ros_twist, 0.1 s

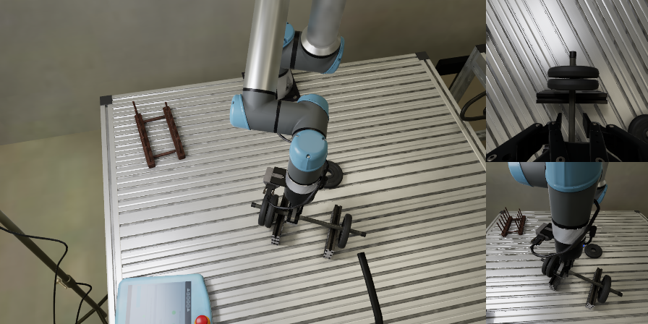R 520 -72 79, 0 0 -100, -87 50 0, 40. Camera 997 -316 1126, -53 12 -84, 22 98 0

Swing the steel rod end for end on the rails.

twist: {linear: {x: 0.000, y: 0.000, z: -0.011}, angular: {x: 0.00, y: 0.00, z: 0.00}}
gripper: {position: 0.040}
